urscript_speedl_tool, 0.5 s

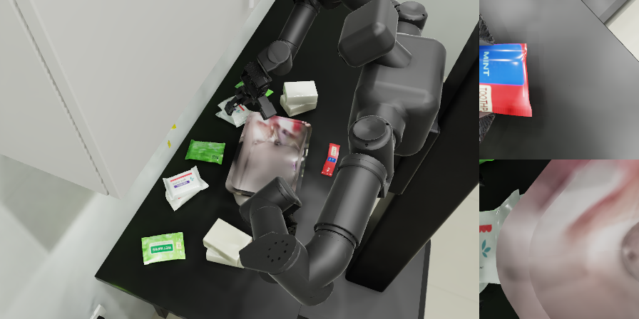R 5 1094 1053, -20 93 32, -84 0 -54, 100. L 111 1137 493, 0 100 0, -90 0 -43, 64. Camera 1167, 1 80 60, 100 -1 0

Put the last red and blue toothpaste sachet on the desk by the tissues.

speedl(in_tool([0.018, -0.003, 0.035, 0.00, -0.01, -0.03]), a=5) # right
rq_move(18) # right
speedl(in_tool([0.001, 0.001, 0.028, 0.00, 0.00, 0.00]), a=5) # left
rq_move(160) # left
